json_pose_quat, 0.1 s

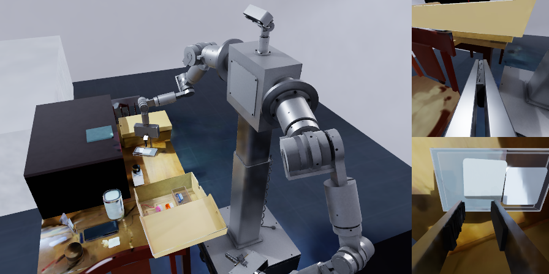R 423 -681 52, 0 1 -100, 87 -50 0, 31. L 283 339 68, 36 -90 -24, -93 -37 0, 0. Base. Camera 700 1113 1333, -30 -77 -56, -93 37 0
{"right": {"position": [0.423, -0.681, 0.052], "rotation": [0.002, -0.865, -0.501, -0.002], "gripper": 0.031}, "left": {"position": [0.283, 0.339, 0.068], "rotation": [0.346, 0.650, -0.442, 0.512], "gripper": 0.000}, "base": [0.000, 0.000, 0.000]}

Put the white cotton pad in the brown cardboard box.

{"right": {"position": [0.421, -0.695, 0.046], "rotation": [0.001, -0.867, -0.498, 0.003]}, "left": {"rotation": [0.346, 0.651, -0.442, 0.511]}}
